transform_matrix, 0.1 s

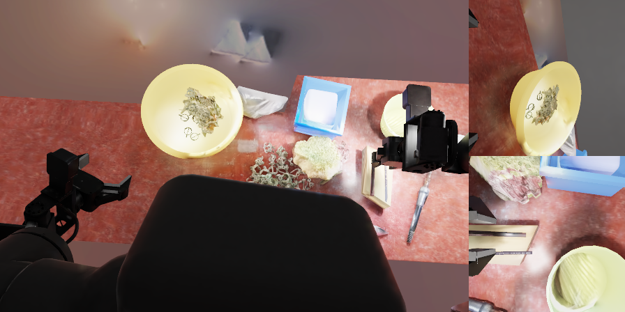R 374 -291 96, 10 1 -99, 4 -100 -1, 31. L 246 322 117, 77 -24 -59, -28 -96 3, 107. Camera 69 9 900, 30 6 -95, 18 -98 0
right matrix: 0.994 0.045 0.101 0.374 0.043 -0.999 0.014 -0.291 0.102 -0.010 -0.995 0.096; gripper: 0.031
left matrix: 0.574 -0.279 0.770 0.246 -0.143 -0.960 -0.241 0.322 0.807 0.028 -0.590 0.117; gripper: 0.107

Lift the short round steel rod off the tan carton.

right matrix: 1.000 0.028 0.008 0.372 0.028 -1.000 -0.002 -0.287 0.008 0.002 -1.000 0.085; gripper: 0.030
